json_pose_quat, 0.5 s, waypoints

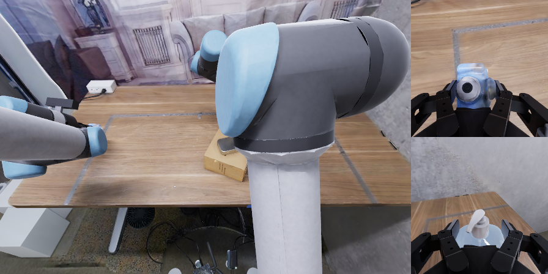R 586 -217 220, -29 -89 -34, -95 30 0, 69. L 535 455 122, 56 -10 -82, -18 -98 0, 56. Camera 23 14 633, 68 1 -73, -1 -100 -2
{"right": {"position": [0.586, -0.217, 0.220], "rotation": [0.464, 0.484, -0.661, 0.337], "gripper": 0.069}, "left": {"position": [0.535, 0.455, 0.122], "rotation": [0.027, 0.950, -0.084, 0.298], "gripper": 0.056}}

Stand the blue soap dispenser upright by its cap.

{"right": {"position": [0.597, -0.179, 0.279], "rotation": [0.471, 0.472, -0.670, 0.326]}, "left": {"position": [0.518, 0.306, 0.170], "rotation": [0.073, 0.925, -0.237, 0.289], "gripper": 0.016}}
